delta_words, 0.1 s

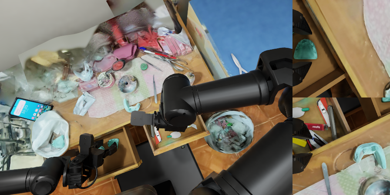R -43 741 57, -13 98 14, 8 -13 99, 32. L -325 804 -89, 4 96 27, 99 0 -14, 60. Camera 769, -16 97 17, 99 16 0

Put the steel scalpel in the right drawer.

R left 5 up 4 away 11 tipaway 1 cw 3 open 2 L up 10 away 1 tipaway 0
